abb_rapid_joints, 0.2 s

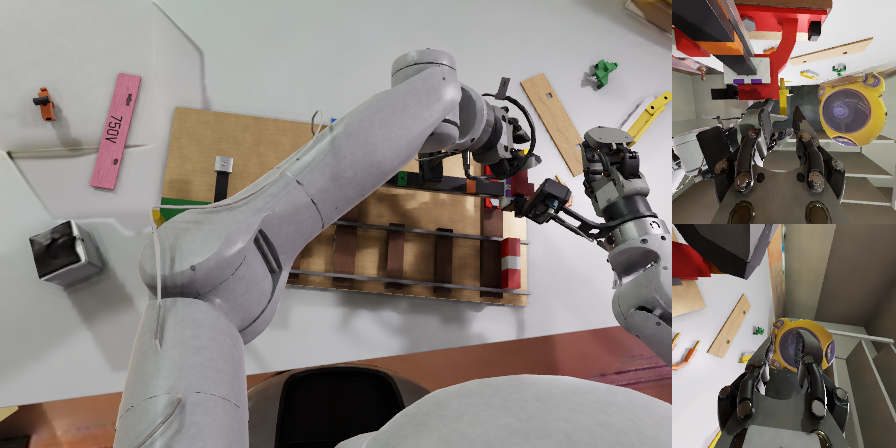R joints -97 -31 65 -119 -130 4 34, 446 -283 186, 96 7 -25, 25 1 97, 29. L joints 30 -89 -24 -59 -129 40 29, 438 -188 151, 1 -78 -62, 100 -1 3, 24. Camera 155 195 868, 23 -14 -96, -3 -99 14
T_ROB_R: MoveAbsJ [-96.6,-30.6,65.2,-119.4,-130.5,4.1,34.1], vmax, fine, tool0;
T_ROB_R: g_MoveTo 28.9;
T_ROB_L: MoveAbsJ [29.6,-88.8,-24.0,-59.2,-129.4,39.7,29.5], vmax, fine, tool0;
T_ROB_L: g_MoveTo 24.1;

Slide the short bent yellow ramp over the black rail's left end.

T_ROB_R: g_MoveTo 29.1;
T_ROB_L: MoveAbsJ [29.7,-86.9,-24.6,-62.0,-130.9,39.7,31.2], vmax, fine, tool0;
T_ROB_L: g_MoveTo 24.7;
